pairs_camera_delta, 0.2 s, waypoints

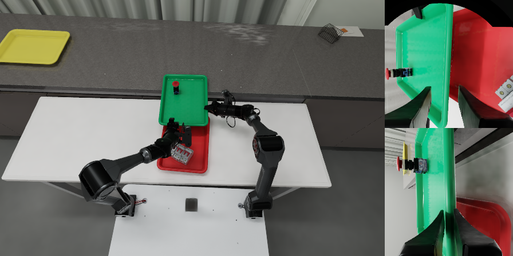R 79 -105 1068, -82 -14 56, 46 44 78, 11. L -76 -1 970, 18 -37 91, 0 93 38, 38. Camera 1001, 2 -48 -87

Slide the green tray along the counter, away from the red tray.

R: position x=+2 y=-1 z=+1 rotation rx=+0.0 ry=-0.1 rz=+0.2 grip=-11 | L: position x=-7 y=+4 z=+8 rotation rx=+0.2 ry=-2.9 rz=+0.5
